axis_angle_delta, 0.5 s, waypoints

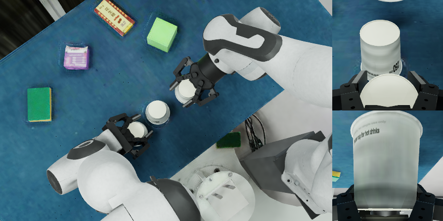R 362 -26 144, -7 80 -60, -100 -9 -1, 50. L 354 109 57, 7 -79 -60, -100 -9 1, 50. Camera 208 124 1482, 10 -7 -99, -54 -84 0

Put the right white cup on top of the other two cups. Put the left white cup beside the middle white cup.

right position: -0.4 1.4 1.6; rotation: 0.89 0.45 -0.11 2.2; gripper: 5.0
left position: 1.1 -1.1 0.5; rotation: -0.95 -0.27 -0.14 2.3; gripper: 5.0
